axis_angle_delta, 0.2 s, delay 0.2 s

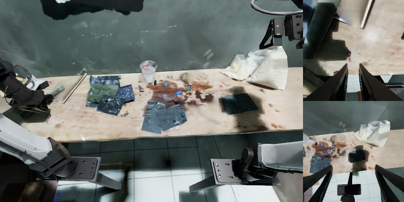R 274 -359 320, 49 -1 -87, -2 -100 0, 98. L 217 481 67, 1 -3 -100, 4 -100 3, 28. Camera -90 -9 559, 58 4 -81, 2 -100 -3

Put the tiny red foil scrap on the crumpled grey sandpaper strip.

left position: -0.5 1.2 -2.6; rotation: 0.50 0.44 -0.74 2.1; gripper: 2.7
